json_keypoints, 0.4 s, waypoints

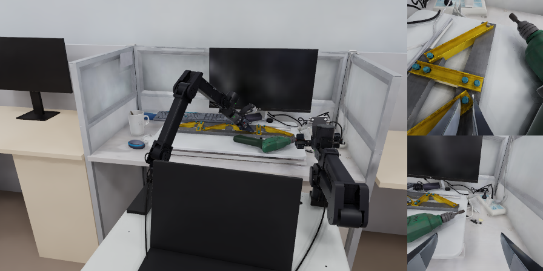R 243 -293 111, 99 2 -11, 3 -99 11, 88. L 448 -21 36, 24 -73 -63, -93 -35 5, 17. Camera -964 -97 593, 90 20 -39, 22 -98 1
{"right": {"points": [123.7, -295.0, 124.4, 241.4, -239.6, 105.2, 244.4, -346.7, 116.9]}, "left": {"points": [419.5, 66.6, 111.7, 431.2, -28.0, 36.5, 465.5, -15.0, 34.5]}}

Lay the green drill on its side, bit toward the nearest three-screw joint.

{"right": {"points": [129.2, -285.2, 141.0, 245.9, -230.4, 114.8, 247.9, -338.1, 120.4]}, "left": {"points": [401.9, 101.9, 141.0, 416.0, -4.0, 83.4, 446.3, 12.1, 72.5]}}
